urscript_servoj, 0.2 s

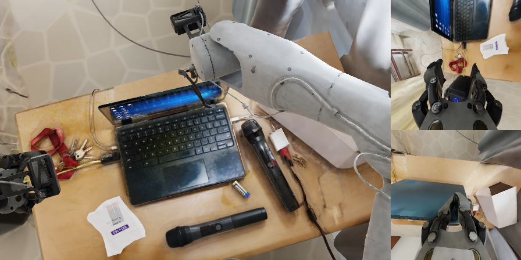R joints -152 67 146 -74 36 35 53, 562 -155 191, 28 2 -96, 10 -99 1, 0. L joints -44 -14 36 -116 33 -45 -23, 412 215 276, 32 -53 -79, -93 0 -38, 62. Camera 212 -29 1104, 24 -7 -97, -27 -96 0
servoj([-2.6462, 1.1607, 2.5558, -1.2839, 0.6278, 0.6066, 0.9257]) # right
rq_move(255) # right
servoj([-0.7691, -0.2422, 0.6299, -2.0219, 0.5767, -0.7795, -0.4043]) # left
rq_move(124) # left

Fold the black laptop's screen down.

servoj([-2.5889, 1.0601, 2.5458, -1.4955, 0.6035, 0.6157, 0.8922]) # right
